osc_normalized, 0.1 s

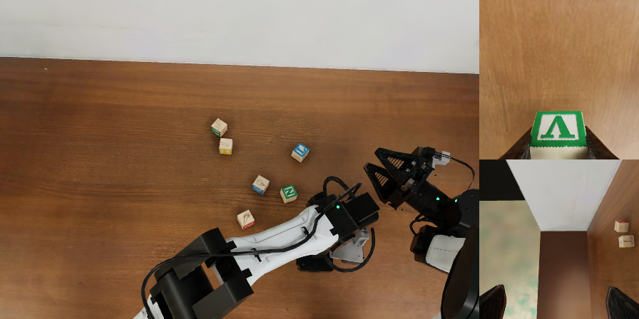R 385 -231 196, 64 77 1, -1 3 -100, 67. L 228 -117 50, 0 0 -100, -100 -2 0, 30. Camera 37 26 906, 43 1 -90, 5 -100 1

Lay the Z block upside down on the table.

[0.000, 0.000, 0.000, 0.000, 0.000, 0.000, -0.36, 0.002, -0.001, 0.001, 0.000, 0.000, 0.000, 0.64]
